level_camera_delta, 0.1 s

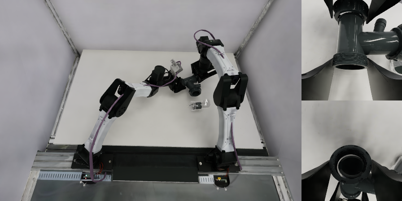R 279 752 590, 21 97 14, 37 6 -93, 68. L 189 776 556, 94 20 29, 33 -19 -92, 57. Camera 846, 0 87 49, 100 0 0

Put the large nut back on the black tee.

R496501500503501502459 L500500500500500500460
